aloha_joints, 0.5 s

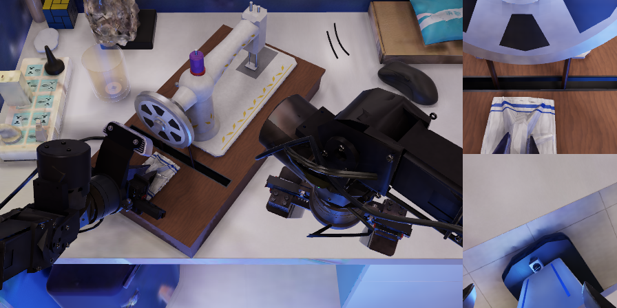R joints 33 89 86 -82 14 69, 259 -173 173, 17 -14 -98, -57 -82 1, 79. L joints -21 106 61 13 16 13, 443 59 78, 60 -59 -54, -69 -72 1, 14. Camera 0 0 745, 56 -10 -82, -18 -98 -1
[-0.359, 1.847, 1.060, 0.228, 0.272, 0.229, 0.16, 0.574, 1.545, 1.500, -1.424, 0.244, 1.199, 0.90]

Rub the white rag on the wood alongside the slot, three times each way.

[-0.200, 1.948, 1.189, 0.144, 0.389, 0.324, 0.00, 0.572, 1.551, 1.504, -1.418, 0.251, 1.209, 0.90]
